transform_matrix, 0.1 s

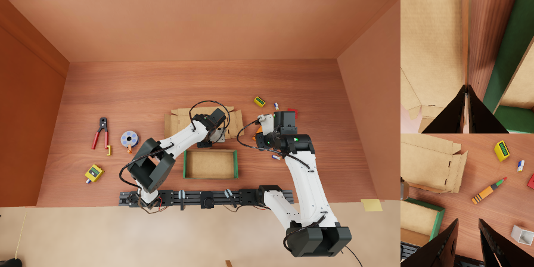R 243 -234 150, 34 8 -94, 27 -96 1, 35. L 266 11 44, 7 1 -100, -100 -4 -7, 4. Camera 39 25 878, 30 0 -95, -1 -100 0
right matrix: 0.901 0.266 0.342 0.243 0.253 -0.964 0.083 -0.234 0.351 0.011 -0.936 0.150; gripper: 0.035
left matrix: 0.045 -0.997 0.068 0.266 -0.999 -0.044 0.008 0.011 -0.005 -0.069 -0.998 0.044; gripper: 0.004

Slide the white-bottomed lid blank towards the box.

right matrix: 0.901 0.265 0.342 0.243 0.252 -0.964 0.083 -0.234 0.352 0.011 -0.936 0.150; gripper: 0.036
left matrix: 0.037 -0.999 0.037 0.252 -0.999 -0.037 -0.001 0.011 0.002 -0.037 -0.999 0.044; gripper: 0.000
